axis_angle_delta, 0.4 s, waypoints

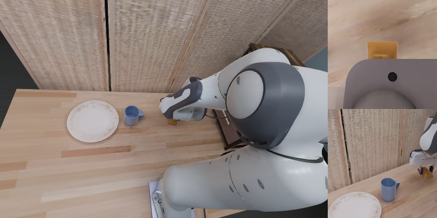R 365 -58 112, 0 0 -100, -32 -95 0, 50. Camera -1 251 804, 49 -30 -82, -16 -95 26

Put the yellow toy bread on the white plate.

position: 1.4 14.7 4.5; rotation: 0.62 0.56 -0.55 0.2; gripper: 0.9
